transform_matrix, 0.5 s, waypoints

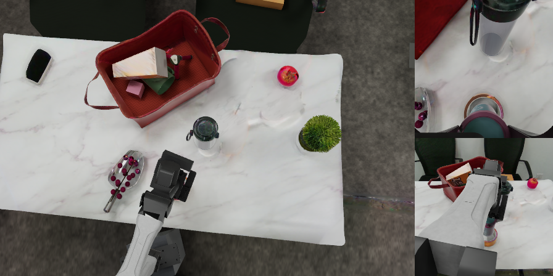R 222 -148 148, 39 -30 -87, -60 -80 1, 68. Camera 109 -229 1534, 16 -4 -99, -25 -97 0
matrix: 0.699 -0.601 0.387 0.222 -0.521 -0.799 -0.300 -0.148 0.489 0.008 -0.872 0.148; gripper: 0.068

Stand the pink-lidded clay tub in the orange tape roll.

matrix: 0.700 -0.598 0.390 0.221 -0.522 -0.802 -0.291 -0.149 0.487 0.000 -0.874 0.144; gripper: 0.062
